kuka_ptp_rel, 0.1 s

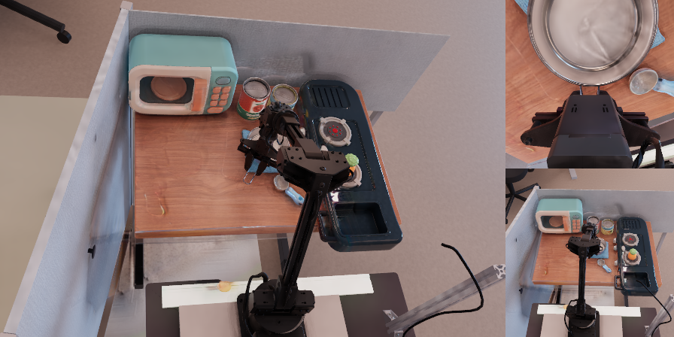R joints -6 24 10 5 65 23, 315 -19 40, -19 10 -98, -53 -85 1, 20. Camera -197 246 890, 50 -25 -83, -14 -97 21

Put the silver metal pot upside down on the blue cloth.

PTP_REL {A1 -0.02, A2 0.00, A3 -0.24, A4 -0.01, A5 0.28, A6 0.22}
GRIP(33.9)
